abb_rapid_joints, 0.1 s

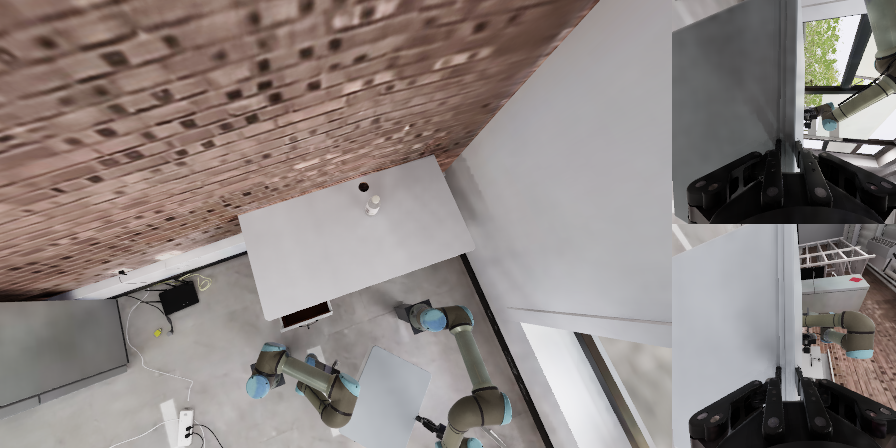R joints 256 -31 77 -70 -148 251, -505 -251 484, 69 70 -21, 15 14 98, 21. L joints -40 -11 132 -289 -95 91, -231 28 483, -69 -69 -21, -15 -16 98, 21. Camera 303 -39 2309, 22 -8 -97, -33 -94 0
T_ROB_R: MoveAbsJ [255.7,-30.6,76.5,-69.7,-147.6,250.9], vmax, fine, tool0;
T_ROB_R: g_MoveTo 21.3;
T_ROB_L: MoveAbsJ [-39.9,-10.6,132.3,-289.4,-95.0,91.4], vmax, fine, tool0;
T_ROB_L: g_MoveTo 21.3;

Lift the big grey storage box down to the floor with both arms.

T_ROB_R: MoveAbsJ [256.8,-29.7,81.4,-77.0,-149.7,248.8], vmax, fine, tool0;
T_ROB_R: g_MoveTo 10.8;
T_ROB_L: MoveAbsJ [-46.6,-4.8,130.1,-293.0,-85.0,89.4], vmax, fine, tool0;
T_ROB_L: g_MoveTo 11.2;
